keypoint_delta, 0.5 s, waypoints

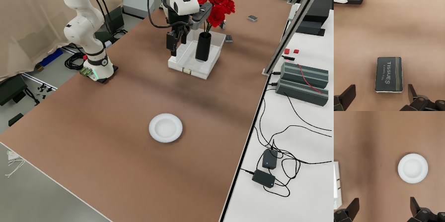R 37 446 622, 2 100 -2, -48 -1 -88, 88. L 66 825 1476, 20 82 53, 94 0 -35, 88. Camera 872, -2 81 58, 100 2 0

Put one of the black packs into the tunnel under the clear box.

L515525511501499501502498502
